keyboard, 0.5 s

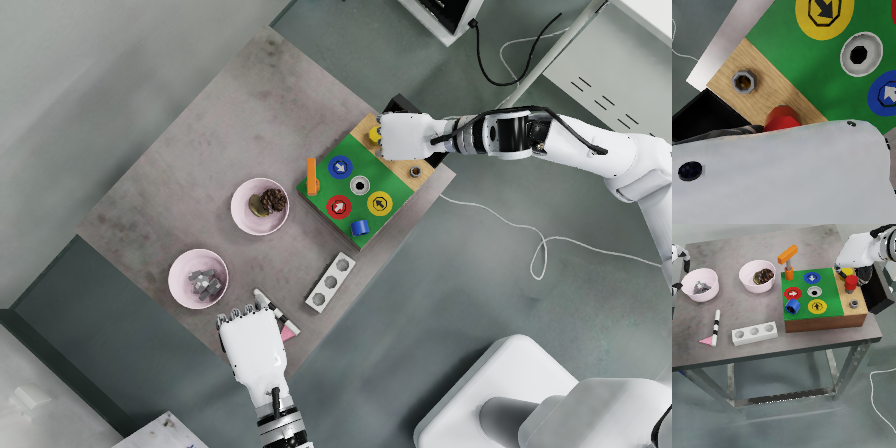R 119 894 290, -1 100 -1, -100 -1 -2, 31, tips -39 124 190, -45 173 208, -50 121 152, -70 125 143, -91 131 136. L -123 795 -23, -11 88 46, -20 -47 86, 25, tips 22 98 202, 22 159 213, 33 118 159, 55 122 155, 77 127 151. Camera 1001, 0 99 16, 100 0 0

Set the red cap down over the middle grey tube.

R> f12 w1 x31 L> z4
